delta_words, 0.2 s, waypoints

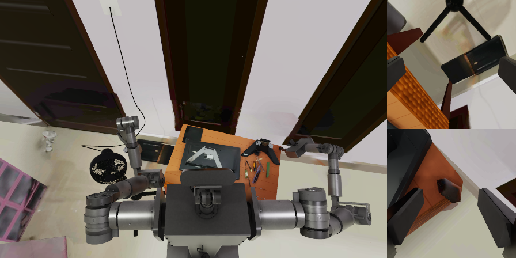R 563 1327 707, -35 82 46, 80 0 60, 48. L -385 1262 655, 1 100 -1, -73 2 68, 80. Camera 1380, -2 84 54, 100 2 0

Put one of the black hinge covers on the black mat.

R left 6 down 13 away 2 tipaway 0 close 2 L right 0
